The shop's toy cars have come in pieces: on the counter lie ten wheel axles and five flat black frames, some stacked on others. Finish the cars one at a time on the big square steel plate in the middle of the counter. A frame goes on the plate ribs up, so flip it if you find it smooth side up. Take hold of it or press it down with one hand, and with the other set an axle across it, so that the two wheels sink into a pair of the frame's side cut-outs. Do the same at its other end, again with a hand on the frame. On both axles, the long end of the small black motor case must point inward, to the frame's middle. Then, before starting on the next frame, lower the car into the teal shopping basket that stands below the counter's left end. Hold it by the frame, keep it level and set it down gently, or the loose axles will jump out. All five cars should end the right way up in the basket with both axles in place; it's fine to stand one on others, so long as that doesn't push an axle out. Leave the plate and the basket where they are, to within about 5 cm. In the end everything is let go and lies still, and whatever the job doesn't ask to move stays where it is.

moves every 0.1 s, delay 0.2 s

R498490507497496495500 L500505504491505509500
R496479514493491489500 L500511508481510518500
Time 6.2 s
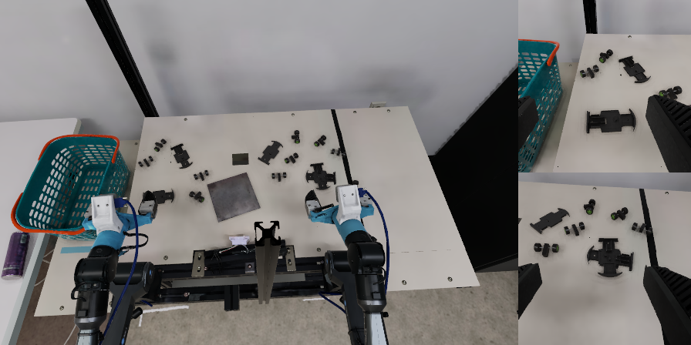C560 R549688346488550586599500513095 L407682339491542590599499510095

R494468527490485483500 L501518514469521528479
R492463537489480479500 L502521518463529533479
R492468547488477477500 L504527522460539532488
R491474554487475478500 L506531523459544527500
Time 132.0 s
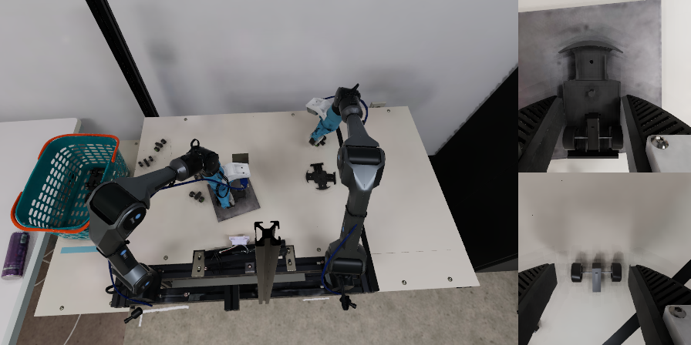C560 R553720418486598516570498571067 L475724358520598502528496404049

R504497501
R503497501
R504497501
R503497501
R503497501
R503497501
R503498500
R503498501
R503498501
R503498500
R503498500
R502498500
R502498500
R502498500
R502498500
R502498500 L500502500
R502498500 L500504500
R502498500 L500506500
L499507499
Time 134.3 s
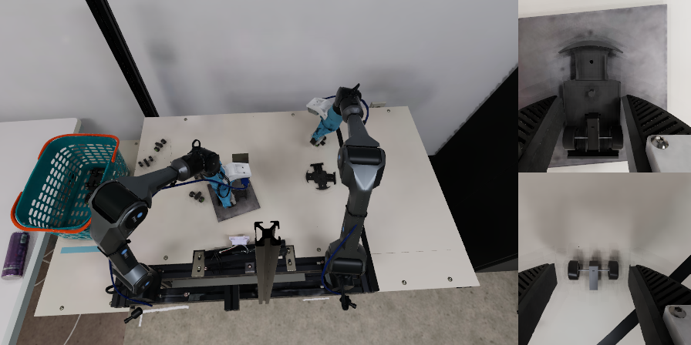C560 R554720418486598516570498572067 L476725359521598503528497404049

L497510496
L500500500500500500490
hold
hold
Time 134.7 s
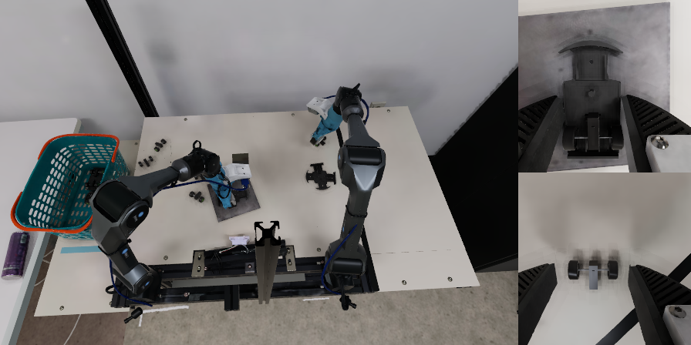C560 R554720418486598517570497572067 L476726359521598503528497404049

hold
R500508500499500500500
R501516500497501500500
R502519500497501500500
R502521500496502500500
R502516501
R501510502
R501506503
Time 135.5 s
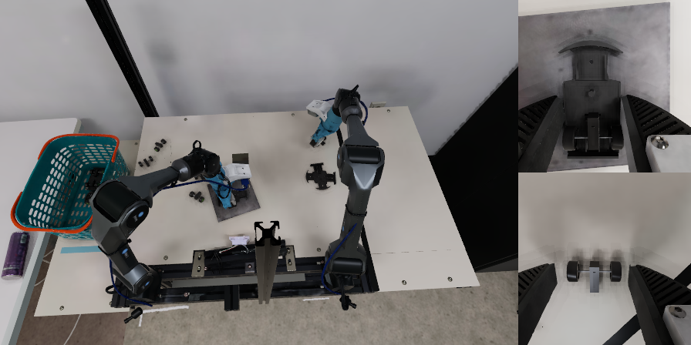C560 R555723417487598514569499572067 L476726359521598503528497404049

R501504503
R501504503
R501504503
R500504502500501500474
R500503502501501500474
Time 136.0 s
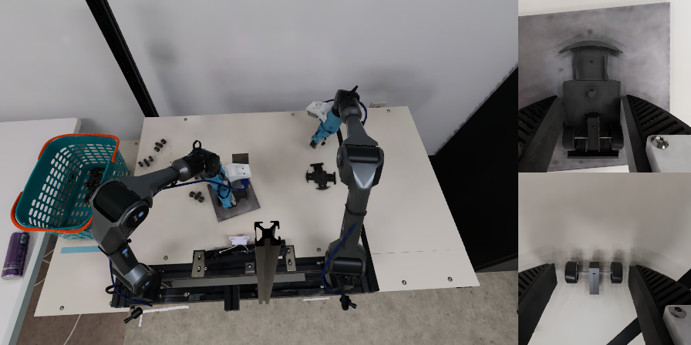C560 R555724417487598513570500572067 L476726359521598503528497404049

R500501502501500500484
R500501502501500500491
R500501500500500500491
R500501500500500500491
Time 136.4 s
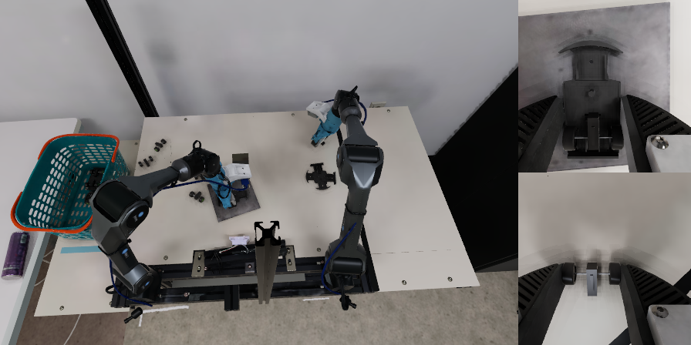C560 R555725418487598513570500571050 L476726359521598503528497404049

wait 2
R500484500503500500490
R500467501507500500490
R484466488502513507490
R467471474497525515490
R450485460488538522490
R439495453482543526490
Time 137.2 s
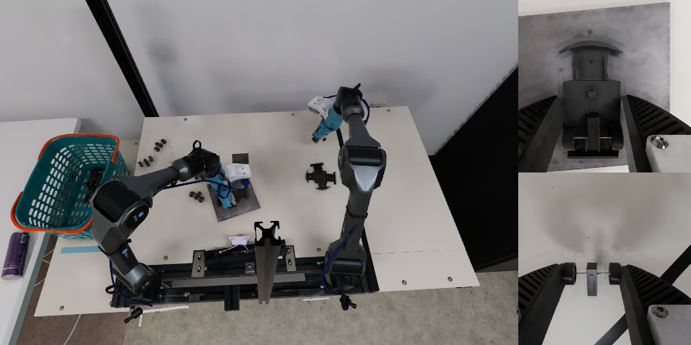C560 R554718417486597518575499566050 L476726359521598503528497404049

R434498451477546525490
R433498450474547524490
R434497450471547522490
R435496450469547520490
